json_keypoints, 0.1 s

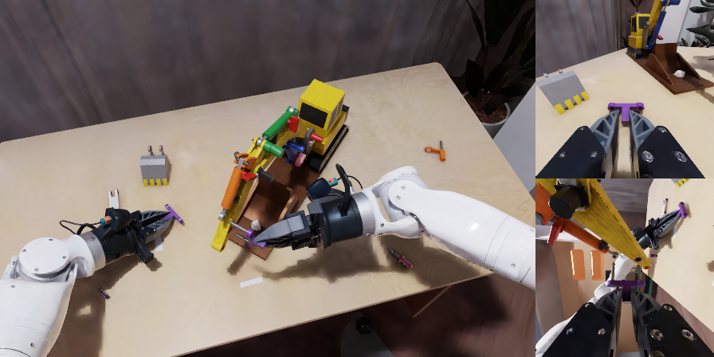R 354 4 189, -1 100 -5, 3 -5 -100, 12. L 527 186 17, 46 -78 -43, -86 -50 0, 11. Camera 84 62 819, 52 -12 -84, -23 -97 0
{"right": {"points": [355.0, -115.4, 194.6, 353.5, 5.2, 204.5, 354.5, 3.6, 172.8]}, "left": {"points": [472.6, 279.4, 69.3, 513.7, 178.0, 17.4, 540.9, 193.9, 17.5]}}

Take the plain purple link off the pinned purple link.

{"right": {"points": [354.9, -115.5, 194.6, 353.8, 4.9, 198.6, 354.4, 3.9, 178.6]}, "left": {"points": [472.8, 279.4, 67.3, 518.7, 180.9, 15.4, 535.9, 191.0, 15.4]}}
